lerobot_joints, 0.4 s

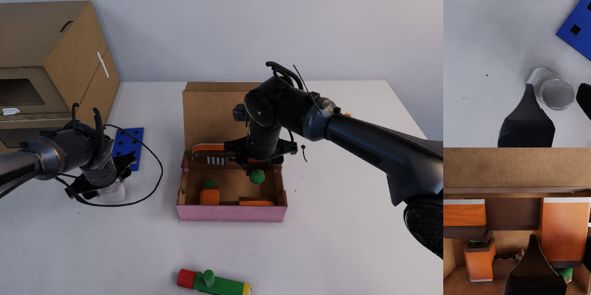R joints 36 112 -100 -5 69 40, 370 -43 103, 18 0 -98, -3 -100 0, 44. L joints -13 96 -58 23 44 -65, 350 300 57, 26 23 -94, 64 -77 -1, 52. Camera 10 31 575, 65 1 -76, -1 -100 -1
{"right_j1.pos": 35.8, "right_j2.pos": 112.5, "right_j3.pos": -99.7, "right_j4.pos": -5.3, "right_j5.pos": 68.6, "right_j6.pos": 40.2, "right_grip.pos": 44, "left_j1.pos": -12.8, "left_j2.pos": 96.1, "left_j3.pos": -57.9, "left_j4.pos": 23.5, "left_j5.pos": 43.7, "left_j6.pos": -64.9, "left_grip.pos": 52}

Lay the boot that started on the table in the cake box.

{"right_j1.pos": 36.0, "right_j2.pos": 115.9, "right_j3.pos": -95.8, "right_j4.pos": -4.6, "right_j5.pos": 62.4, "right_j6.pos": 40.6, "right_grip.pos": 32, "left_j1.pos": -12.8, "left_j2.pos": 96.1, "left_j3.pos": -57.9, "left_j4.pos": 23.5, "left_j5.pos": 43.7, "left_j6.pos": -64.9, "left_grip.pos": 52}
